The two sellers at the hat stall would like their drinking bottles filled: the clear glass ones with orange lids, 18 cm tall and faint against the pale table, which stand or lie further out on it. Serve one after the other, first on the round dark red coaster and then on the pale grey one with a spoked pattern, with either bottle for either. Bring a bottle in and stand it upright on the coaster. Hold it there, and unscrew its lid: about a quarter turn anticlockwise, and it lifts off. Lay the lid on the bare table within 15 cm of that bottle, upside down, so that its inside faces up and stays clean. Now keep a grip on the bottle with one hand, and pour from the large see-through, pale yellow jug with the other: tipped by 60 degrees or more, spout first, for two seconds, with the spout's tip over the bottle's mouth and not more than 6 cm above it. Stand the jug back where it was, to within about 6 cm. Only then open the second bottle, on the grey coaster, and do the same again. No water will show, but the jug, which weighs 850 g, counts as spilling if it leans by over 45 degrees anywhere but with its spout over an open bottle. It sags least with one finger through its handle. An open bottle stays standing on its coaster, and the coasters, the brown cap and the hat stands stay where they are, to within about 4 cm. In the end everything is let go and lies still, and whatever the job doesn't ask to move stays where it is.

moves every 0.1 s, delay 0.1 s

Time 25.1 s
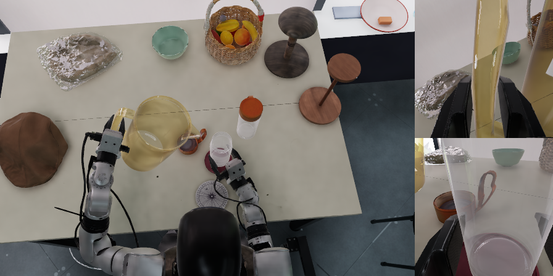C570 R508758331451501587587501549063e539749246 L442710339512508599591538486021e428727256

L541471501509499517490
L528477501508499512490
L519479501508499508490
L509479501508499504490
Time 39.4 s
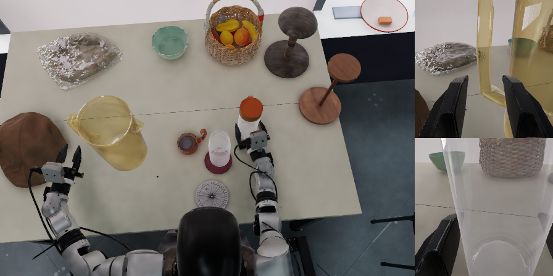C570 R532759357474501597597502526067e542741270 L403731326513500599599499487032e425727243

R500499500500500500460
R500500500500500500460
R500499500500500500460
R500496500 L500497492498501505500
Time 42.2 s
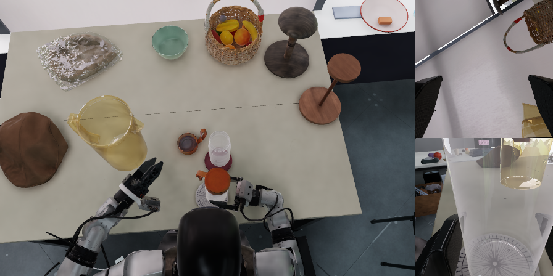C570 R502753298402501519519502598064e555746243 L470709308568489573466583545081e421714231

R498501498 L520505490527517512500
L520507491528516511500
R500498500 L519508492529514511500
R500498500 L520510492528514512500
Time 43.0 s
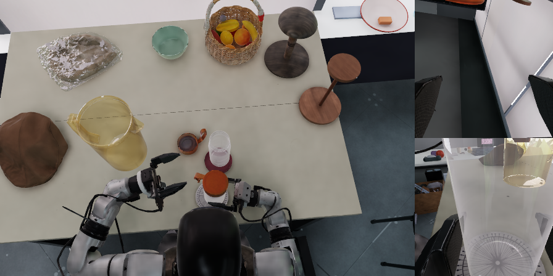C570 R501754297402501517517501598064e554746244 L486709302595480524480520596081e423722248

L518516495516519524500e500479533
L515518496509520526500e501472534
L512519497505519526500
L509518498500516522500
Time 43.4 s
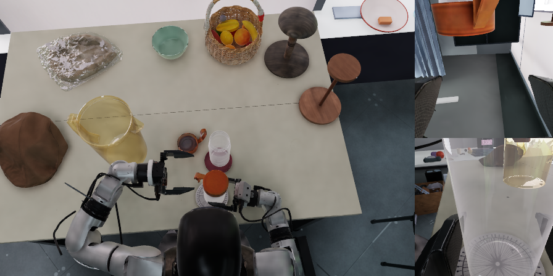C570 R501754297402500518518501598064e554746244 L493712300600507498503496600081e424715260

L505518499498513519500
L503515499497510515500
L502513500498508513500
L502510500498506510500
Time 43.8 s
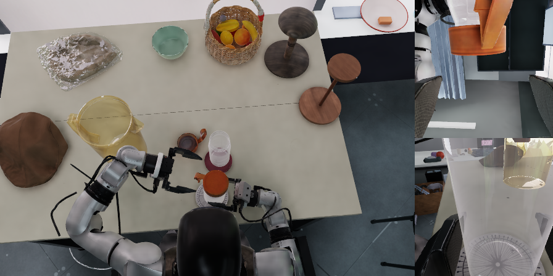C570 R501754297402500518518501598064e554746243 L495716299594528481520498598081e426708268

L501508501498504507500
L500505501499502503500
L501503501
hold
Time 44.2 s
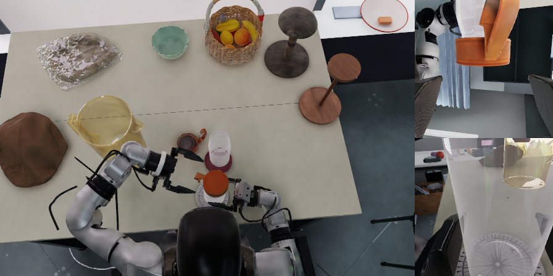C570 R501754297402500518518501598064e554746243 L495718298591534476525502597081e427704271

L501500502
L501499502
L501499502
hold
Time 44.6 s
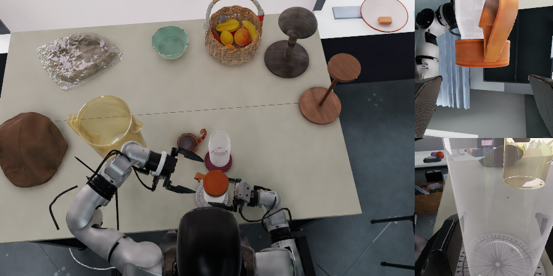C570 R501754297402500518518501598064e554746243 L495718298591535476525502597081e427705271

hold
hold
hold
R499502498 L506509494
R498503496499500499490 L511519488
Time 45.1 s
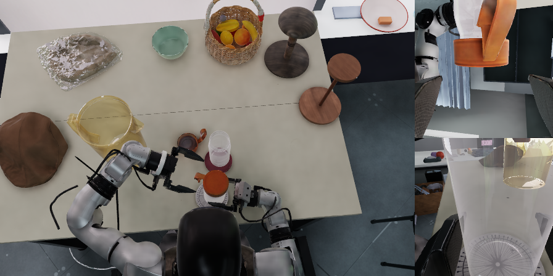C570 R501754297402500518518501598064e554746243 L495719298591535476525501597081e427705271

R498506497 L521523485
R498508498 L527521487
R499510499 L527517490
R499509499 L523514492
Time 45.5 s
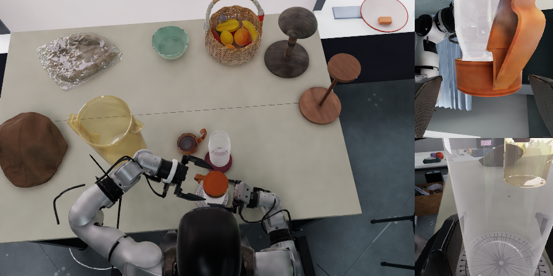C570 R501755296402500518518502598064e554746243 L503725294591535475526501597081e428705272

R499506499 L513509495499500501460
R498504499 L506505497499500501460
R498503500 L501503497499501501460
R499502500 L501502497499501500460
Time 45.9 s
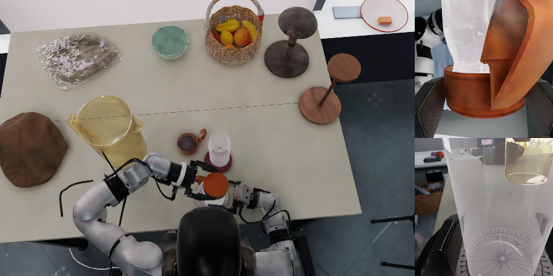C570 R501756296402500518518502598064e553746243 L507728294591535477525501597067e430706274

R499502501 L501501497499501500460
R499501501 L501501497
L501501498
L500501498
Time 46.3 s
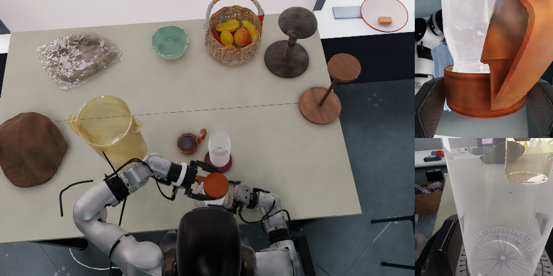C570 R501757296402501517518502598064e553746243 L507728294591535477525500597067e430706275

L500501498
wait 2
R500502501501507499490 L500502499499494500490
R500504502501513499490 L500503500499488500490
R501503503500521499490 L501503501499482500490
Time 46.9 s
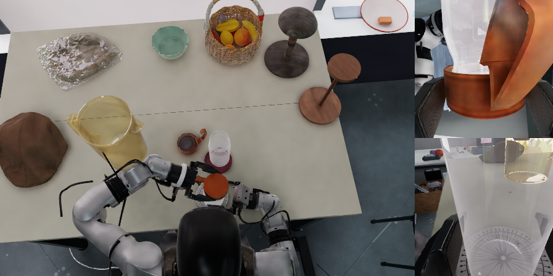C570 R501757296402501521521501598064e553746241 L507728293591535479522500597067e429705274

R502503504499524499490 L501503502498479501490
R502503503499525499490 L501502501498478501490e490489486
R501503501499524499490 L500502501498478501490e492489487
R501504500499523498490 L500502500498478500490
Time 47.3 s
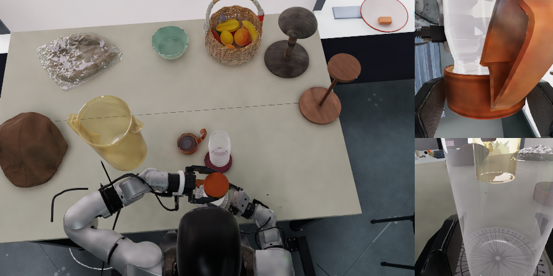C570 R501757298413500549549501587064e548746231 L508728295594535503497499600067e426703269

R501504500499524498490 L499502500498478500490
R501504499499521498490 L499502500498480500490
R500504498499519498490 L499502500498482500490
R499504498498511498490 L499501499498489500490
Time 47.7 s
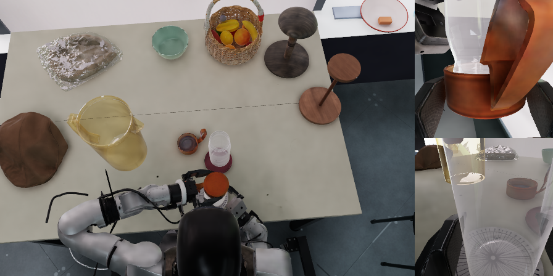C570 R503757299431500573573501569064e541744222 L508728295590535527472499596067e424702266

R497504496498504499490 L499500498498495501490
R496504496 L499498498
R496504495 L499495498
R496504495 L499497498
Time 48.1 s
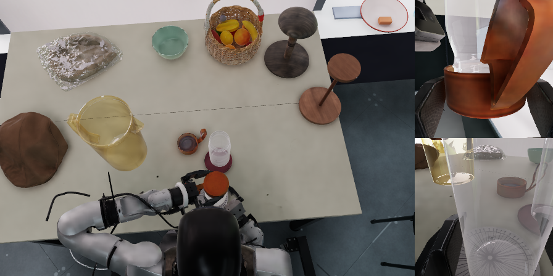C570 R503757299437501578578500563064e538743220 L507727296588535533465500594067e424701265

R496504495 L499499498
R496504496
R497503497
R498503497
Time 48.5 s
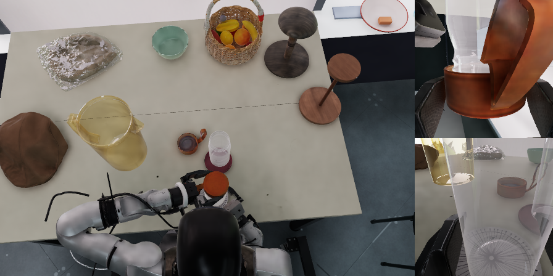C570 R503757299438501578578500562064e538743219 L507726295588535533465501594067e423700265

R498503498
R498503498
R498503498
R499502499 L500497500
R499502499 L500494500
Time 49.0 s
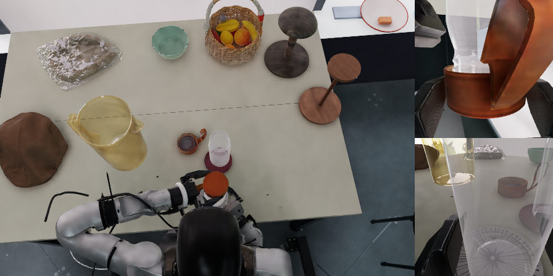C570 R503757299437501578578501563064e538743219 L507726295588536533465501594067e423700265

R499502499 L501486500
R499502499 L501481500
R500502499 L498475500497500497490
R500502499 L494474500494499496490
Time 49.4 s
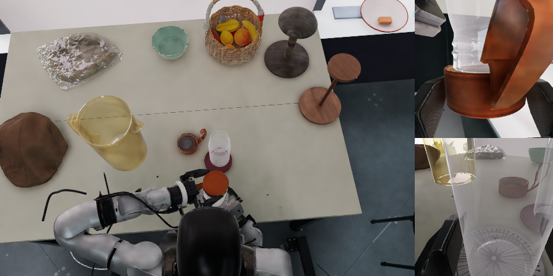C570 R502757299437501577577500563064e538743219 L507722295588537531466501594067e423697264

R501502500 L486475502484497492490
R502502501 L479478506476495490490
R502502501 L476481508469493489490
R502502501 L477484507466492489490
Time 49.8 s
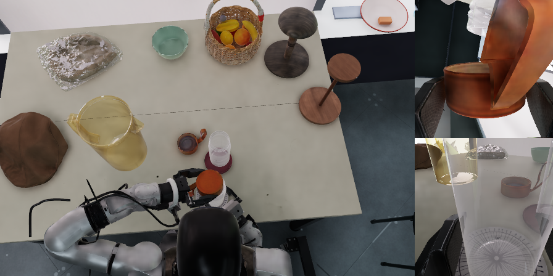C570 R502757298436501577577500564064e538743219 L502714293590535525466524591067e422691258

R502502501 L480490507464491491490
R502502500 L482494507464490492490
L485498507464489493490
L486499507463488494490
